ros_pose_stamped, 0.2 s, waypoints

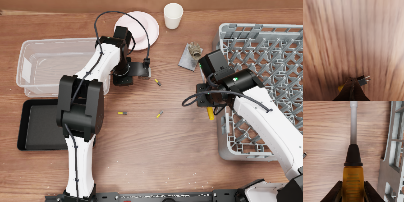R 308 -137 161, 25 3 -97, 1 -100 -2, 19. L 436 128 19, 0 -11 -99, -100 -4 0, 0. Camera 33 42 910, 34 0 -94, -2 -100 0
right_pose: {position: {x: 0.3076, y: -0.1366, z: 0.1608}, orientation: {x: -0.992, y: -0.002, z: -0.128, w: 0.013}}
right_gripper: {position: 0.0190}
left_pose: {position: {x: 0.4363, y: 0.1282, z: 0.0190}, orientation: {x: 0.720, y: -0.691, z: 0.040, w: 0.038}}
left_gripper: {position: 0.0000}

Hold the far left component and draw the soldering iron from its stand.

right_pose: {position: {x: 0.3032, y: -0.1391, z: 0.1552}, orientation: {x: -0.992, y: 0.005, z: -0.124, w: 0.003}}
right_gripper: {position: 0.0000}
left_pose: {position: {x: 0.4316, y: 0.1293, z: 0.0129}, orientation: {x: 0.721, y: -0.690, z: 0.031, w: 0.045}}
